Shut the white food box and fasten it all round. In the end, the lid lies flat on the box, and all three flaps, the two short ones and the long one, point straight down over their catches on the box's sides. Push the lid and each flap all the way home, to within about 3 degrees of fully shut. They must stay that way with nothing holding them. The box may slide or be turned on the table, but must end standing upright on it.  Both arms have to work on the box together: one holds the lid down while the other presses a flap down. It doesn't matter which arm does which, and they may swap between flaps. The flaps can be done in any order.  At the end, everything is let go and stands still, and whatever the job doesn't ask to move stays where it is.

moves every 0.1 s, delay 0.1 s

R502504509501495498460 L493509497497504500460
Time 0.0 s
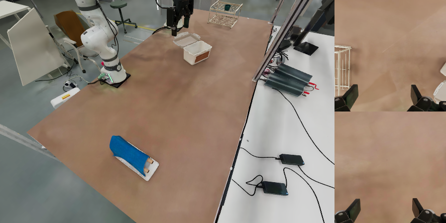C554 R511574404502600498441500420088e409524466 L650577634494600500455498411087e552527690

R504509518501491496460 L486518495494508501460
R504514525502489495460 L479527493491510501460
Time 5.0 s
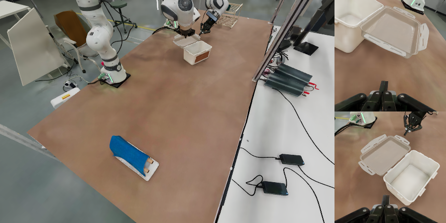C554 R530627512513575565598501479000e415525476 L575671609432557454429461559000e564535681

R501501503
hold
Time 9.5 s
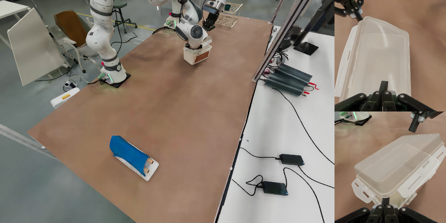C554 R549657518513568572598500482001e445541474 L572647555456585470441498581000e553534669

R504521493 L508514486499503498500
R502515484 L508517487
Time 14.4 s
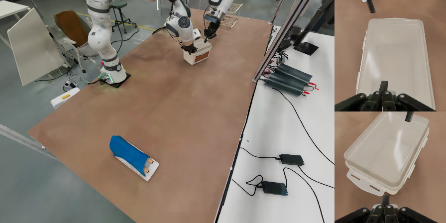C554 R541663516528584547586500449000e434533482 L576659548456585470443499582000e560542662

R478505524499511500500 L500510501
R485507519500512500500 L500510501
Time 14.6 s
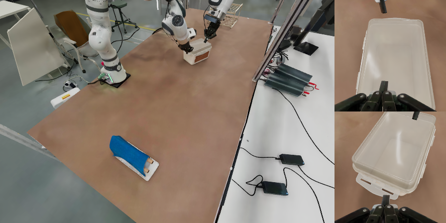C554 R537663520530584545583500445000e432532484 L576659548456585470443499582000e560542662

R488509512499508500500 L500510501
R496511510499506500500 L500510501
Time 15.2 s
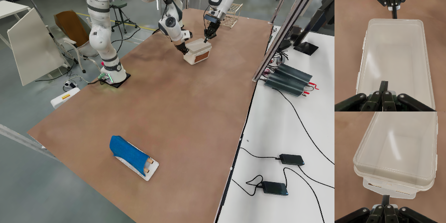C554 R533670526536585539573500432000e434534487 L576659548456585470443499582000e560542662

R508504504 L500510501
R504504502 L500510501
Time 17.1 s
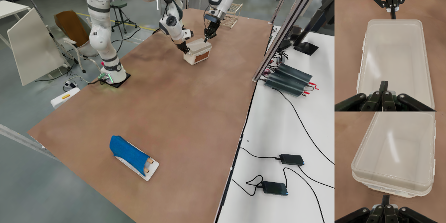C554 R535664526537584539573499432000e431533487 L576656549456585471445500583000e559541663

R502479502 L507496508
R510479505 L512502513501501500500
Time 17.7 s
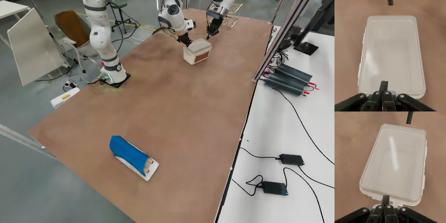C554 R542654530537585539573499432000e428531487 L583655555456585471445500584000e560539666

R524502511 L515503516
R521507510 L515503516
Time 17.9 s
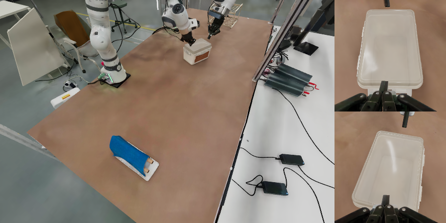C554 R546654532537585539573500432000e432533488 L586655558455585471445500584000e561539667

R516511508 L513511515
R506514503 L509517511
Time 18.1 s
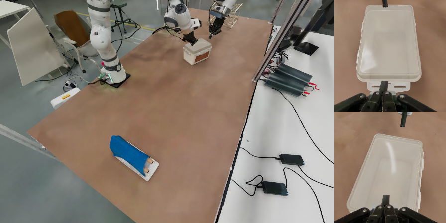C554 R550656533536585539573500432000e435535489 L588656561456585471445500584000e562539668

R499509498 L501524502
R500505501 L500526499
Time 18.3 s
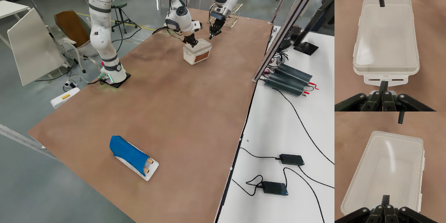C554 R550659533536585539573500432000e437536489 L590660562455585472446499584000e563540668

R500504500 L500517499
R500507500 L498514498
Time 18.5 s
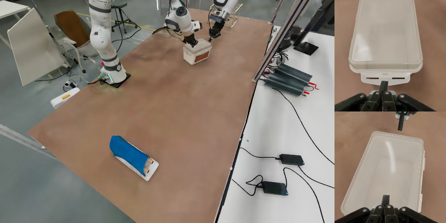C554 R550659534537584539573500432000e437536489 L589666562455585472446499584000e565542666

R500509500 L497512497
R500510500 L497514497
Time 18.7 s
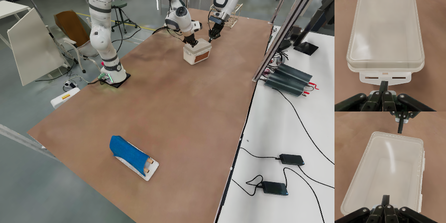C554 R551659534537584539573500432000e437536489 L589667562455585472446499584000e566543665

R499510499 L496510496
R498510499 L495504496
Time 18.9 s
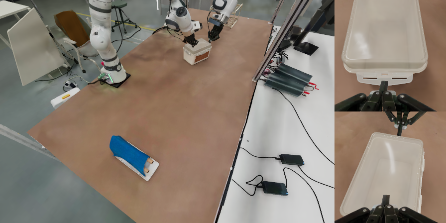C554 R551659534537584539573500432000e437537489 L588670562455585472446499584000e566544664

R498510499 L493504495
R498510499 L496504497
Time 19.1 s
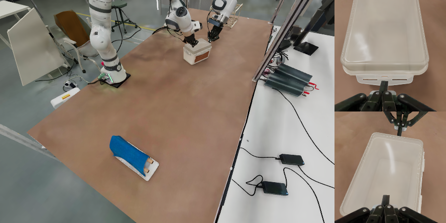C554 R551659534537584539573500432000e437537489 L587670561455585472446500584000e566544664

R498510499 L496503497
R498510499 L496500496
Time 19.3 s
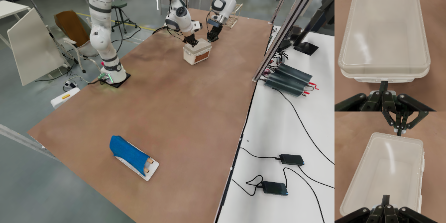C554 R551659534537584539573500432000e437537489 L586671560455585472446500584000e566545663

R498510499 L493500495
R498510499 L493501495
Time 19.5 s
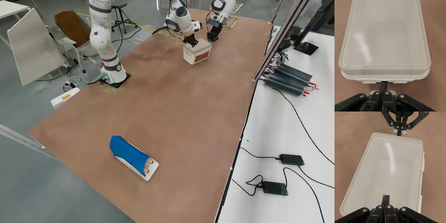C554 R551659534537584539573500432000e437537489 L586671560456585472446500584000e566545663

R498510499 L493501496
R498510499 L493501496
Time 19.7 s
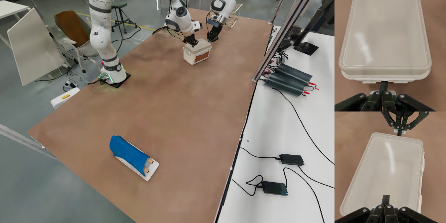C554 R551659534537584539573500432000e437537489 L586671560456585472446500584000e566545663

R498510499 L493500496
R498510499 L493500496
R498510499 L493500496
R498510499 L493500496
R498510499 L493500496
R498510499 L493500496
R498503499498500502500 L498498499
R498496499 L503495503
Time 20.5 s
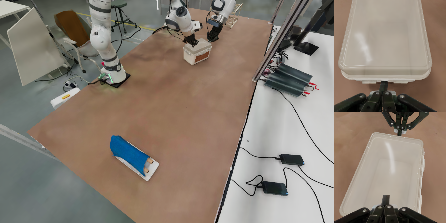C554 R551659534537584539573499432000e437537489 L586671560456585472446500584000e566545663

R496485498497502503500 L510485507501500499500
R494475497497503503500 L516476511502500497500
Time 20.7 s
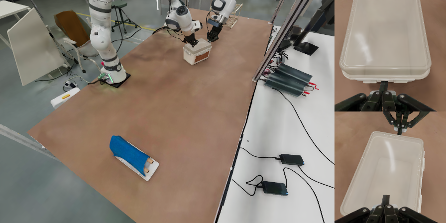C554 R551658534536585537573499431000e436536489 L587670560456585471445500584000e566544664

R484469494495505506540 L512463510505500493540
R475472489493507508540 L505455505507500490540
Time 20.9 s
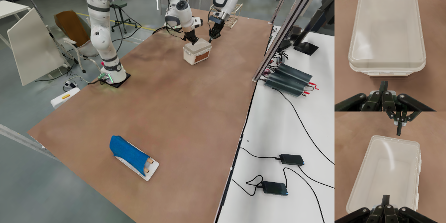C554 R550652533535587535571500429002e432533489 L591664562458587473445500584002e563541666

R467472483491509510540 L501450503509501488540
R463470482491510511540 L503451504509500488540
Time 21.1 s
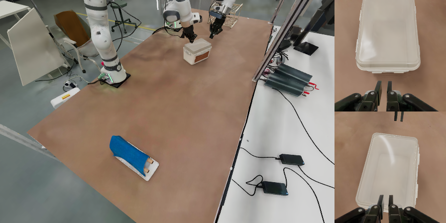C554 R544646531531591529567500426017e425530488 L591654563465591477446500584018e558537669

R461469481490511512540 L506452505509500488540
R463469481490511512540 L505451504508500488540
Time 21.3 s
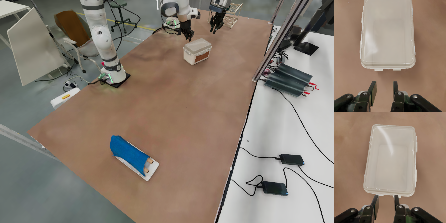C554 R534638526524595519559501419039e416526485 L593641564475596484446500584040e552532672

R478483489493507507540 L502471503505500493540
R494495496498502502540 L502493501502500498538
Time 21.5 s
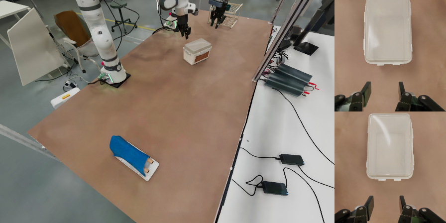C554 R528633524519597512555500416057e412524483 L592631564482598488446500584058e549531673

R502505500500500499531 L503509501500500500529
R501503500500500500522 L501503498499500500520
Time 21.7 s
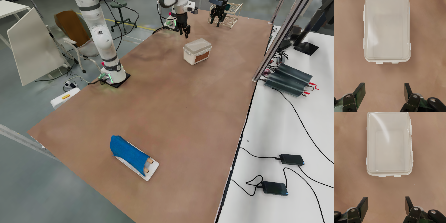C554 R529634524519597512554500416070e411524483 L593634565481598488446499584072e549531673

R499498500500500500513 L498497499500500500511
L498499501
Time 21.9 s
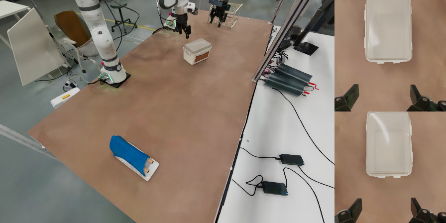C554 R529634524519597512554500416088e411524483 L593634564481597488446500584087e549531673

hold
hold
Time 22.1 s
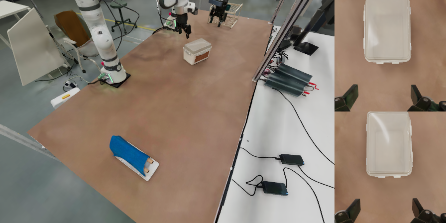C554 R529634524519597512554500416088e411524483 L593634565481597488446500584087e549531673

hold
hold
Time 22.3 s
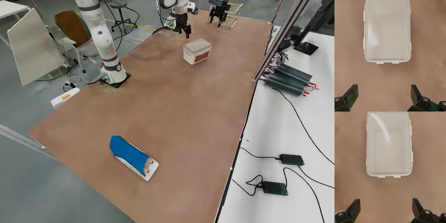C554 R529634524519597512554500416088e411524483 L593634565481597488446500584087e549531673

hold
hold
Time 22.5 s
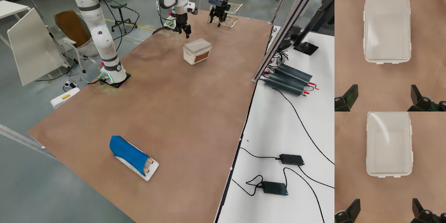C554 R529634524519597512554500416088e411524483 L593634564481597488446499584087e549531673

hold
hold
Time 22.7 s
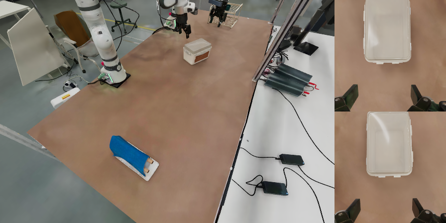C554 R529634524519597512554500416088e411524483 L593634564481597488446500584087e549531673

hold
hold
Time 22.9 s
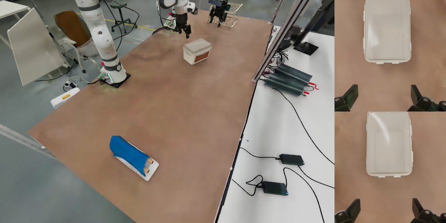C554 R529634523519597512554500416088e411524483 L593634564481597488446500584087e549531673

hold
hold
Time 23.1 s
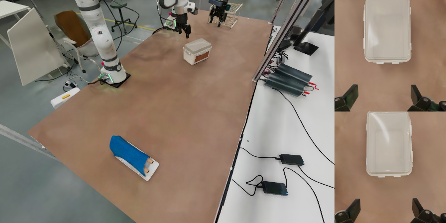C554 R529634523519597512554500416088e411524483 L593634564481597488446500584087e549531673

done
